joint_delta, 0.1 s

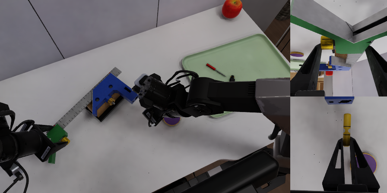R joints 50 114 -86 34 -13 22, 304 -22 81, 45 22 -87, 41 -91 -1, 9. L joints 1 102 -76 48 -26 -117, 326 263 92, 21 -44 -87, 90 44 0, 62. Camera 91 90 687, 38 -17 -91, -40 -92 0

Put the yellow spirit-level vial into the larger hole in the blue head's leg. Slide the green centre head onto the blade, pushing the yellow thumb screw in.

R500500500500500500491 L487503492497505486488
